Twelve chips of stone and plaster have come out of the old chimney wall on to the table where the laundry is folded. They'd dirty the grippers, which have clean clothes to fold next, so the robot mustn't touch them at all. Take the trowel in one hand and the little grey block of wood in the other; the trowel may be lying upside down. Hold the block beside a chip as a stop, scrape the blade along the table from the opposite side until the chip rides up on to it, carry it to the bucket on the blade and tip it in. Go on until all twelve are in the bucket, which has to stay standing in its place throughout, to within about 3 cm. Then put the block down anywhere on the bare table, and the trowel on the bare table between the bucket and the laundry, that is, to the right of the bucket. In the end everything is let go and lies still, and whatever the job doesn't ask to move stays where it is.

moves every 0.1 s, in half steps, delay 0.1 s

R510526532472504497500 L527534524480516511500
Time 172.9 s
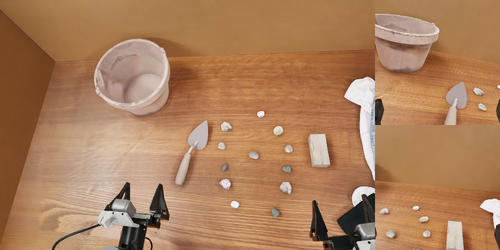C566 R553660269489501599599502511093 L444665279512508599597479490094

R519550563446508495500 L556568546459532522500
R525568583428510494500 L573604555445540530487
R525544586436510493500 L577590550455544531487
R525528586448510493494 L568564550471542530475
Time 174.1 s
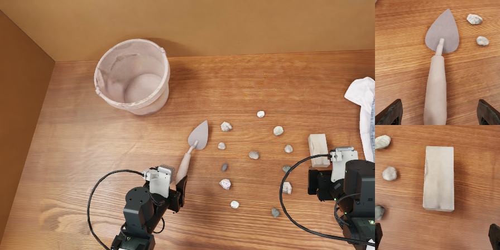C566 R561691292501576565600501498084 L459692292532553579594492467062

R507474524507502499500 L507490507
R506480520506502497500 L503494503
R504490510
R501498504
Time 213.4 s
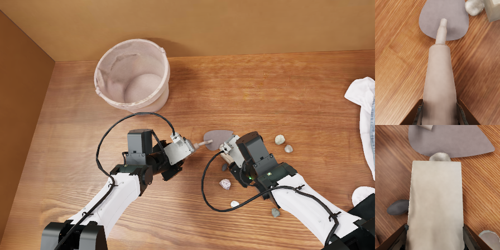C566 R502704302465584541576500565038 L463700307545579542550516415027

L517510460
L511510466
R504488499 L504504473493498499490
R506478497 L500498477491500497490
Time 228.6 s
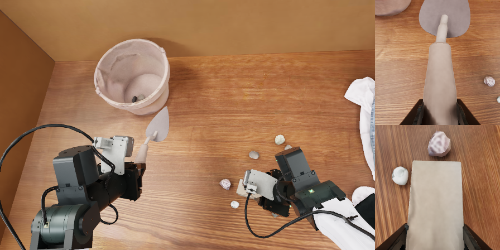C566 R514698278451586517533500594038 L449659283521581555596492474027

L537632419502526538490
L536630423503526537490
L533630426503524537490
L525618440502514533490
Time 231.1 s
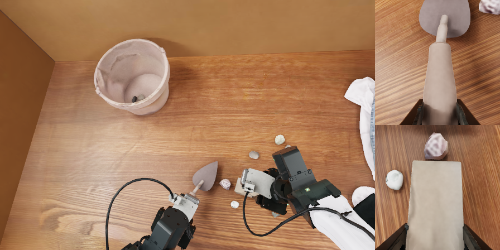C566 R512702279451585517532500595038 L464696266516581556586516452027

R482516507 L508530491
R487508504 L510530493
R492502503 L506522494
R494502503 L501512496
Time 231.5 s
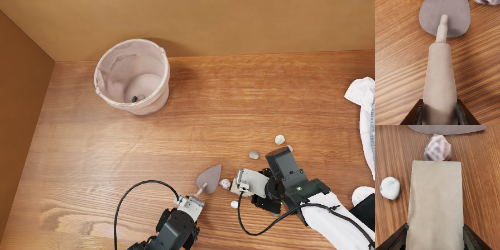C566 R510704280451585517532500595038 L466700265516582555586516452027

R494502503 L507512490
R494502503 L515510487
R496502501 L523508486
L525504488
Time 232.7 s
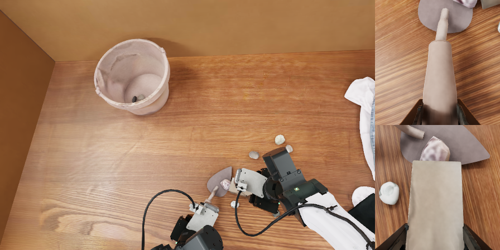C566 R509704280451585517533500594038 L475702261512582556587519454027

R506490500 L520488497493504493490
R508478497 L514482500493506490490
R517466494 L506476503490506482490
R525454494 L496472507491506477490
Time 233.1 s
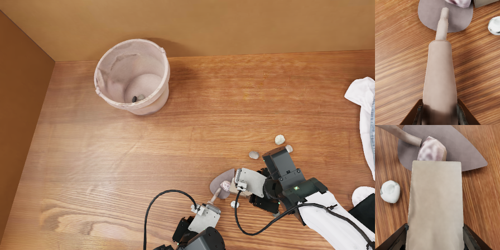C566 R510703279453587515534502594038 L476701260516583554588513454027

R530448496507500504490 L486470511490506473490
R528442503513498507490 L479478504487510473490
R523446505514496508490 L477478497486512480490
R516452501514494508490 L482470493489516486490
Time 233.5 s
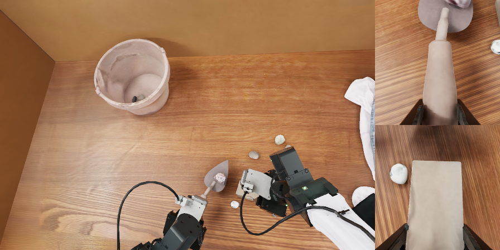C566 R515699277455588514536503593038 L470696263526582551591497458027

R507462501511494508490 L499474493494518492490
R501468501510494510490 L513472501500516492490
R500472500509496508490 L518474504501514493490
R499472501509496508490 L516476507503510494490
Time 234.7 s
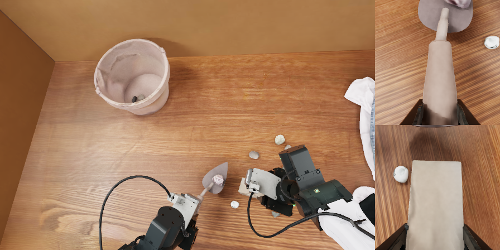C566 R516694278451586518533499594038 L470693263532582548588494452027

hold
hold
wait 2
R496492479500518500490 L479462521497480500490
R493486456500534500490 L457422544496462501490
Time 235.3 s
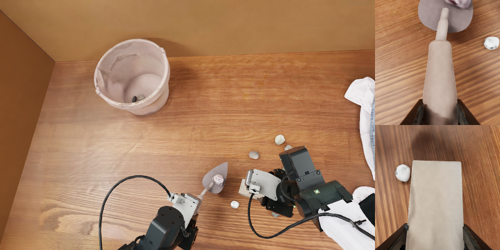C566 R516695276451586518534499594038 L469692263530583546588494453027

R491480444497548500490 L447390571499446499490
R491482444496558499490 L441380583501436499490
R494492446493564499490 L437388584499434501490
R495500448493570499490 L434392584497432503490
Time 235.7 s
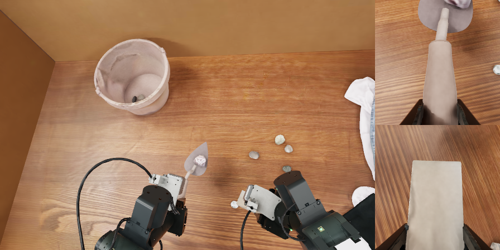C566 R512691263456585529553499585038 L461670276514585550598494482027

R497508452496574499490 L433398594499432501490
R498512456497576497490 L430400600500434500490
R501518465499576499490 L423420610500444500490
R504520473501574499490 L419436614500454500490
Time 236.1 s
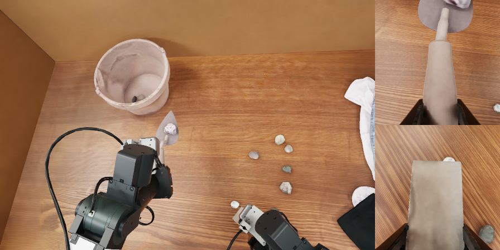C566 R509692253463586535570501571038 L453654291501586551599494510027

R513530493503560497490 L413462620500468500490
R514534508504546499490 L412480621499480499490
R517528517506530497490 L419494617497492489490
R514520511503520494490 L427498611498500479490
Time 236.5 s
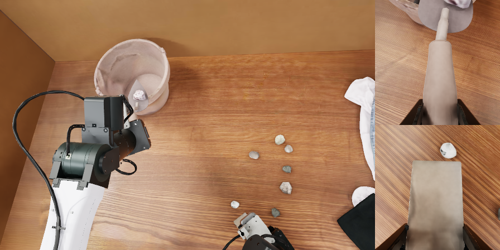C566 R509697250471586542583502555038 L438648313493586550596492527027

R509508511504512496490 L447500580500504443490
R506506511504510496490 L467498554501506411490
R504506510504508496490 L485498533502506384490
R506506508506508494490 L503496531506506368490
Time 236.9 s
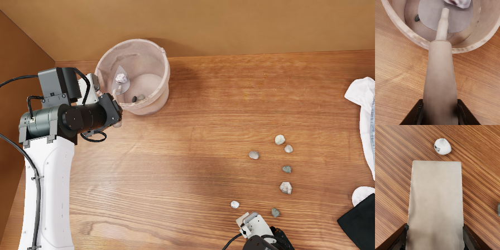C566 R510697251472586543585502553038 L425649325519585550587462532027

R504504507504506496490 L516496527507508364490
R504502504503504497490 L521492524507506364490
R503502503 L526478514509506402490
L525468503509506439490
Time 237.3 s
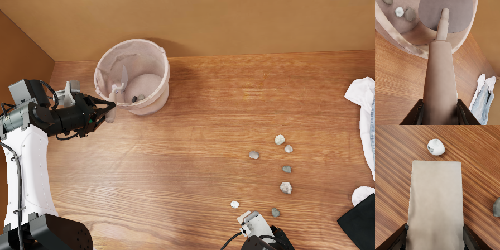C566 R511698252475586545586499550038 L423652329563558552548419532027

L524454481510508504490
L517452469512508554490
L516450443515516588490
L516442423524526604490
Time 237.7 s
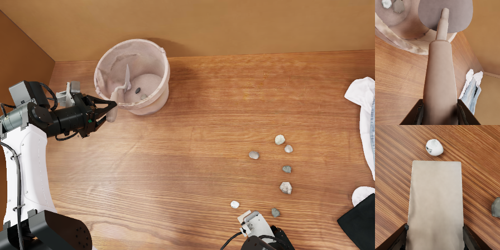C566 R511698252475586545586499550038 L427647325552570550567431527027

L520462391526540599490
L526502365519550589490
L531540354509558579490
L536554358506564573490
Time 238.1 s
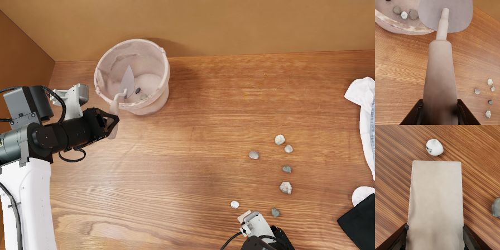C566 R511698252475586545586499550038 L432642307531580551592462504027

L539578375509572562490
L540598391512578551490
L542622412513582541490
L547636423513588532490
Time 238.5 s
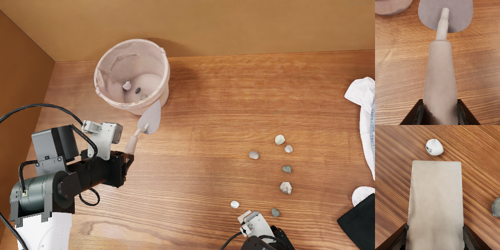C566 R511698252475586545586499550038 L439654289525585546594490467027

L557638430512590528490
L567634434512592525490
L580628439513592521490
L586626441514592520490
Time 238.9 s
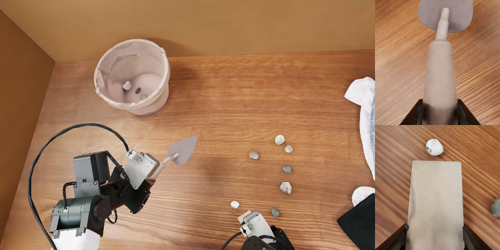C566 R511698252475586545586499550038 L449675281531586540570508429027

L580616447510576515490
L572608450504562513490
L552598461499538507490
L535596467493520504490
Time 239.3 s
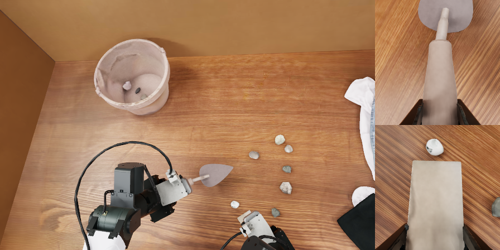C566 R511698252475586545586499550038 L462689278538585535538520410027

L515572467489506503490
L504548467487502502490
L498530473490500501490
L500526475490498499490
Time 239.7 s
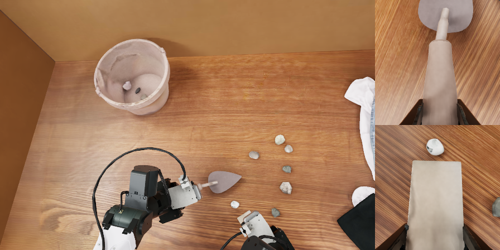C566 R511698252475586545586499551038 L463695277538586534535520408027

L500526475490498499490
L500526475491498497490
L500522477493500499490
L501512487
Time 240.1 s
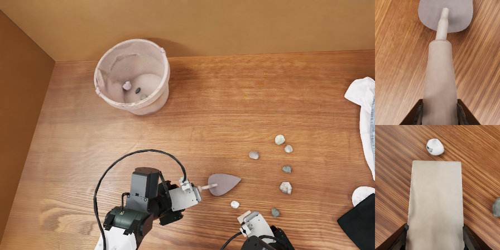C566 R511698252475586545586499551038 L463698275537588531535518408027

L503504494
L503502497
L503500497
hold
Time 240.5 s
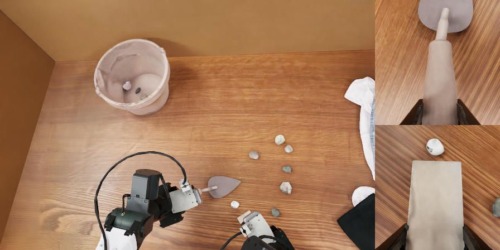C566 R511698252475586545586499551038 L463698274537588531535517408027

hold
hold
hold
hold
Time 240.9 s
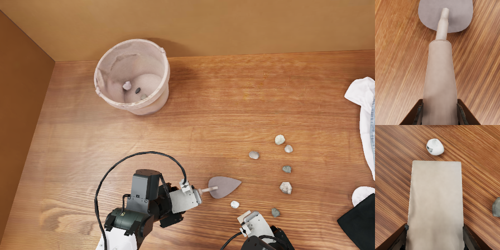C566 R511698252475586545586499551038 L463698274538587531535517408027

L500500500504502487509
L501502501508504474500
L501502499512508465500
L506498497515512462500
L511494494518514459500
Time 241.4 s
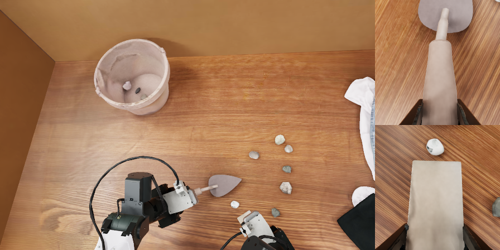C566 R511698252475586545586499551038 L463700275550579535538516409027

L513494493517516457500
L513496490511514469500
L513494490505514480500
L511492494506510489500
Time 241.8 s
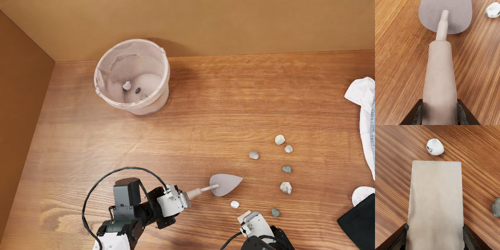C566 R511698252475586545586499551038 L464700274563568537537516408027

L504494499506506494500
hold
hold
hold
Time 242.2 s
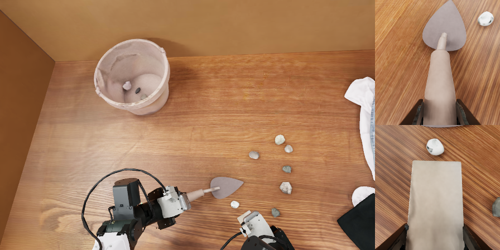C566 R511698252475586545586499551038 L465699274566566537536516408027

hold
hold
hold
hold
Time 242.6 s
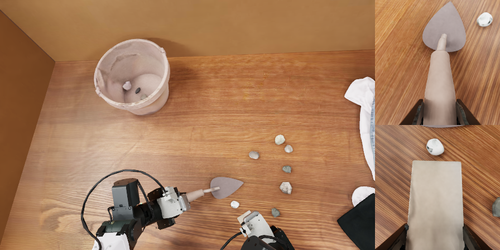C566 R511698252475586545586499551038 L465699274566565537535517408027

R489512514 L499502501499500501490
R476524527
R480532526 L503498489494498503490
R487526521 L507492479493496504490
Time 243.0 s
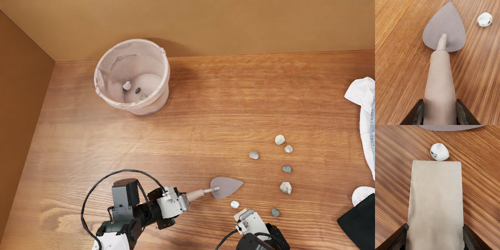C566 R508702254475586544586499551038 L465699274567565537535516408027

R493510518 L508502477494496506490
R497506514 L510512482497496503490
R499502510 L507514487
R501502507 L504512487494496503490
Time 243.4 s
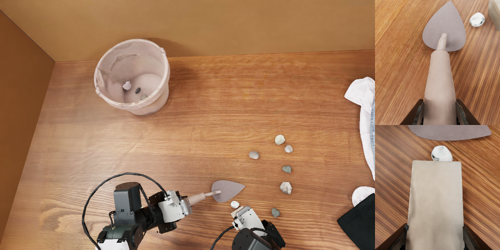C566 R506704255474585545586499551038 L466699271566565537535517408027

R503500506 L508510480494498503490
R503500506 L511508474496498504490
R503500506 L514508472496498504490
R503500506 L514508472494496503490
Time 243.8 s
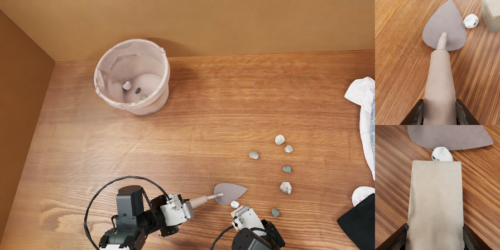C566 R506704255474585545586499551038 L468699268566566537534517408027

R503500506 L512508473494496503490
R503500506 L512506470494494503490
R501500504 L512506473494494503490
R501500504 L512506473493494501490
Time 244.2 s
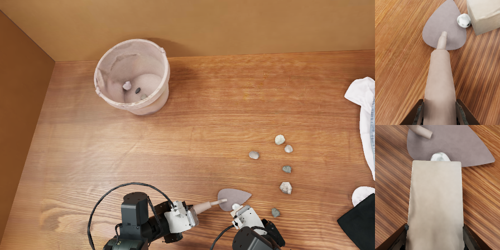C566 R506704256473586544586500552038 L470699264566566537534518408027

L508506480493494501490
L504506484493494501490
R504488499 L501500490487496499490
R506478497 L500494494484498496490
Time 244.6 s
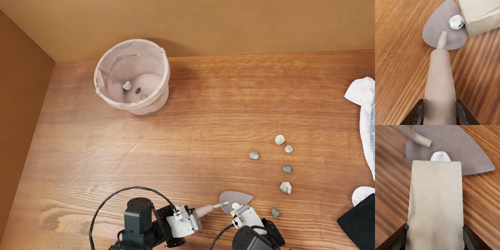C566 R506703256475586544586499552038 L471699262565567537536516408027

R510466487 L494486506482500493490
R511454480 L493478518483502489490
R505448480506502508490 L490466533481502485490
R496444484509502511490 L488456541481504482490
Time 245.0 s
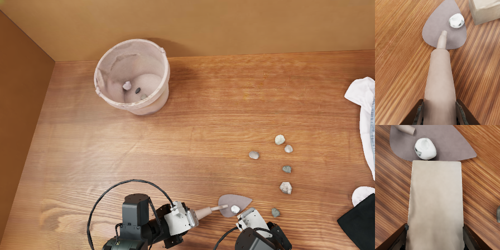C566 R511701252480589541586496552038 L469700262567569527538499408027

R491452486509502514490 L488446544491504486490
R489458489509502514490 L492432551506506489490
R486464497509504514490 L499442541511506491490
R486474500506504511490 L502458530513504493490
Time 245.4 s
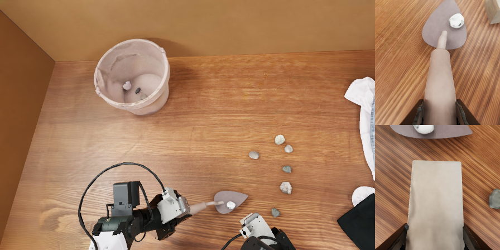C566 R512698250478588542585496552038 L466695266570568522538490408027

R486478503506504511490 L506472517508504494490
R484478502506502511490 L506476514506502494490
R484478502506502511490 L504476513504502496490
R484478502506502511490 L504478513504502496490
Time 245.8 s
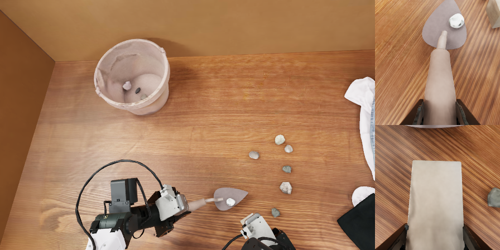C566 R512697250478588543586496551038 L467694267571567522537491408027

R487480502504502510490 L503480514506502497490
R492486503503500506490 L501486510
R492490503 L501494504
R494492503
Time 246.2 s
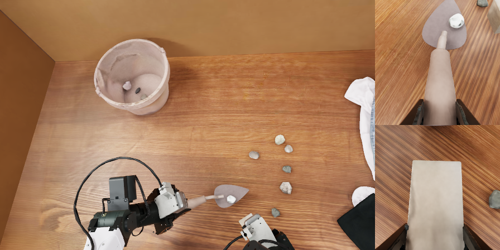C566 R511696250476586544586498550038 L467691268572565523536493407027

R494492503
R496496501
R497498503
R499498501
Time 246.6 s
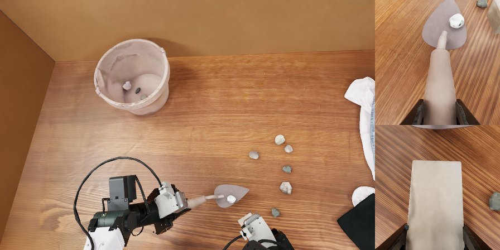C566 R511695250475586545586499550038 L467691268572565523536493407027

hold
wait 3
R526494531500488500490 L472468509500472500490
R550484563500476500490 L445438516499446501490
R563478581501460499490 L431412530500424503490
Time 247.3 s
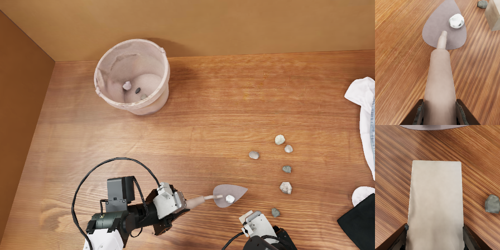C566 R516693256476586545587499549038 L464687268570565530545493411027

R556478577500444497490 L430408537497414503490
R547480572499434499490 L434412542492408500490
R544484569497430500490 L434416544487404499490
R540488568499430501490 L437418553487398499490
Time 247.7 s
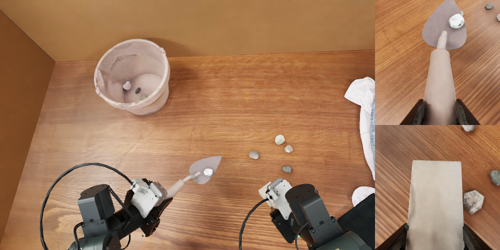C566 R529689273472587540579498561038 L455670275551564557576497436027

R536488572500430506490 L441418560487396499490
R535494573501434507490 L437420573490394499490
R536500577503436508490 L429418587494392500490
R536508575504440507490 L417432601494400500490
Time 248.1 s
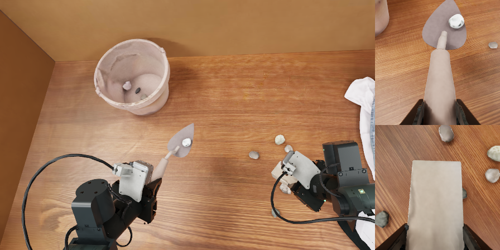C566 R540687287463588529561499579038 L452655285526566570595493471027

R536512577506442508490 L409444610496412501490
R539518577504446510490 L399458620499432501490
R540520579504448510490 L398462624504452501490
R540522579504450510490 L395470627506468497490
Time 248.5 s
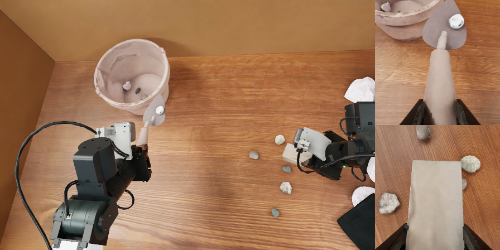C566 R549689302458589519541501591038 L441650304505571570599490503027

R540524582506450511490 L402474625506480491490
R536528575506456511490 L426478598501488459490
R532532568506460511490 L445478573497494429490
R514542539503470511490 L464480548492494400490
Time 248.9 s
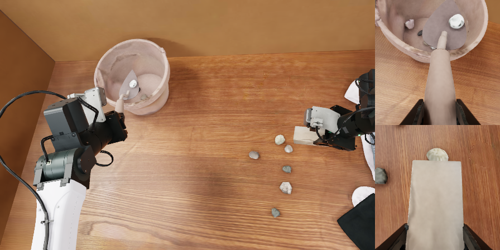C566 R558691316454588510521500598038 L425649322510573568595474514027

R502550518503480511490 L478484543492494383490
R491540497497488511490 L492490537490496373490
R490528493497494511490 L497494531490498370490
R490520493496498513490 L507488518494500401490
